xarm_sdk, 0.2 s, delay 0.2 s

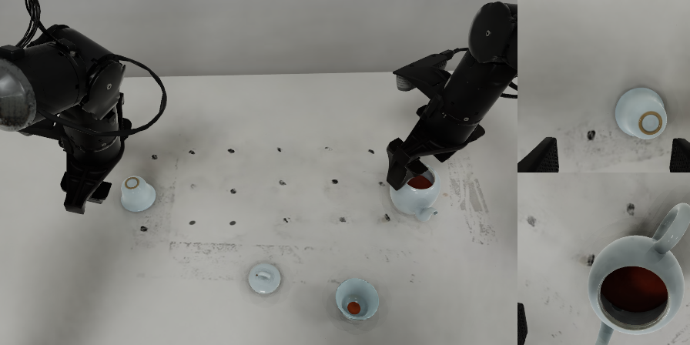R 391 -217 112, -3 16 -99, 57 -81 -15, 93. L 372 220 132, 15 21 -97, 98 -17 11, 63. Camera 9 5 636, 58 1 -81, -1 -100 -2
right.set_servo_cartesian([391.0, -216.6, 111.8, -171.5, -4.0, 34.9])
right.set_gripper_position(795)
left.set_servo_cartesian([372.4, 220.2, 131.8, 173.3, -13.6, 81.7])
left.set_gripper_position(539)

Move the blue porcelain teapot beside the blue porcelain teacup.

right.set_servo_cartesian([403.3, -237.2, 106.3, -169.3, -2.7, 32.6])
right.set_gripper_position(819)
left.set_servo_cartesian([372.3, 220.3, 131.7, 173.4, -13.5, 81.6])
left.set_gripper_position(547)
